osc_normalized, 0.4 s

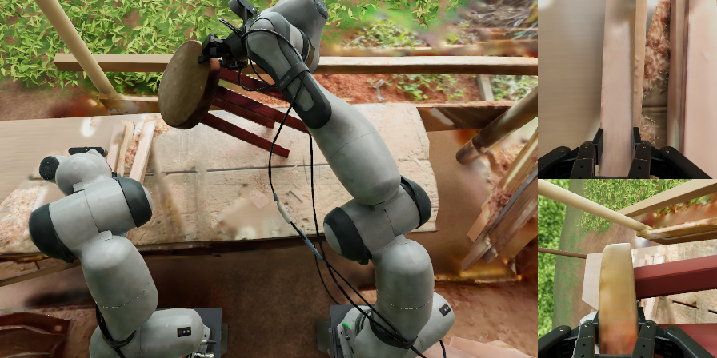R 686 177 528, 14 78 -62, 12 -63 -77, 42. L 557 633 56, 34 0 -94, 0 -100 1, 37. Camera 27 31 1206, 41 -2 -91, -2 -100 1

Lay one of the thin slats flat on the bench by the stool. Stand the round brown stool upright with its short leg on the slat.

[0.101, -0.067, 0.036, 0.043, 0.006, -0.081, 0.94, 0.000, 0.000, 0.000, 0.000, 0.000, 0.000, 1.00]
